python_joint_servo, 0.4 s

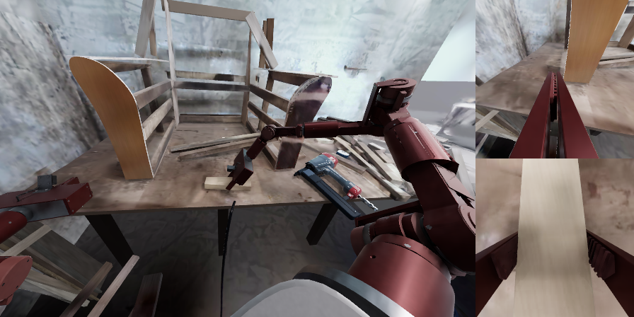R joints 32 38 -35 -94 117 49 -26, 547 -348 22, 29 38 -88, 82 -57 2, 60. L joints 44 97 -58 -108 6 73 -19, 658 153 172, 91 -32 -25, -33 -95 0, 0. Base. Head -36 33. Camera 86 -31 508, 67 -52 -53, -58 -81 6
right.servo_j([0.558, 0.667, -0.606, -1.636, 2.039, 0.856, -0.446])
right.gripper.move(0.060)
left.servo_j([0.776, 1.696, -1.012, -1.885, 0.109, 1.272, -0.337])
left.gripper.move(0.000)
base.move(0.000, 0.000, 0.000)
head.move(-0.628, 0.574)

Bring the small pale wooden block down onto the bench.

right.servo_j([0.551, 0.667, -0.605, -1.635, 2.037, 0.850, -0.447])
right.gripper.move(0.026)
head.move(-0.629, 0.572)
